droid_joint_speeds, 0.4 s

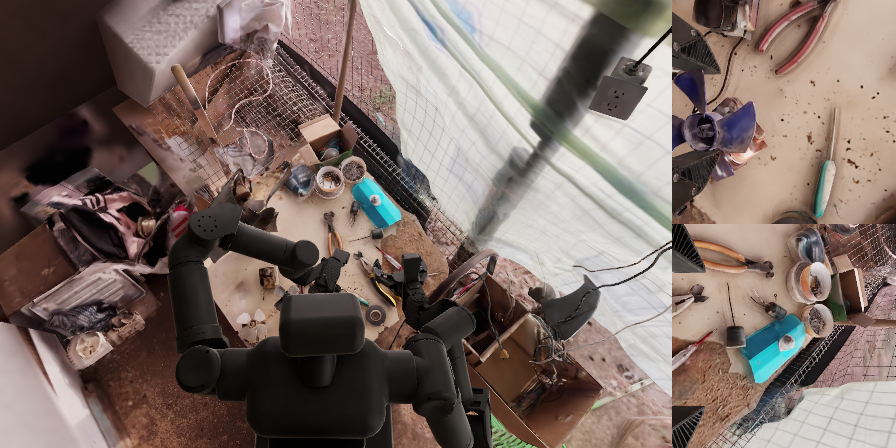R joints 26 -21 -17 -159 -57 72 -28, 367 -215 191, 79 15 -60, 16 -99 -3, 108. L joints 87 161 61 -116 171 15 65, 215 -1 85, -20 4 -98, -35 -94 4, 71. Camera -43 -29 1354, 40 0 -91, 3 -100 1

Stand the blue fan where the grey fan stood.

[0.00, 0.00, 0.00, 0.00, 0.00, 0.00, 0.00, 0.00, 0.27, -0.03, 0.09, 0.14, -0.19, 0.07, 0.09, 0.45]
